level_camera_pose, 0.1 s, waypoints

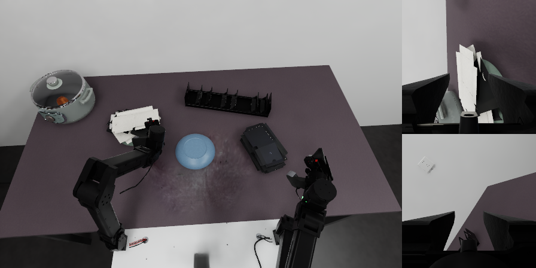R 418 712 337, 44 6 90, 56 76 -32, 44. L -217 882 560, -17 48 86, 13 88 -46, 59. Camera 986, 0 86 51, 100 1 0
R604678334544506590556576468044 L446721390483548586513588454059

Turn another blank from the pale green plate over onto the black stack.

R604678334544505590556576468044 L443721391483547586513588454060
